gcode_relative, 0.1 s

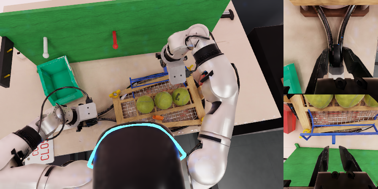R 348 -129 126, 16 2 -99, -11 99 0, 25. L 201 164 22, 6 -49 -87, -99 -13 0, 30. Camera 59 -4 692, 31 -4 -95, -11 -99 0

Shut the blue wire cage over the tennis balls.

T1 G91 G1 X0.0 Y0.0 Z0.0 A0.0 B0.0 C0.0 S25.1
T2 G91 G1 X0.0 Y0.0 Z0.0 A0.0 B0.0 C0.0 S0.0
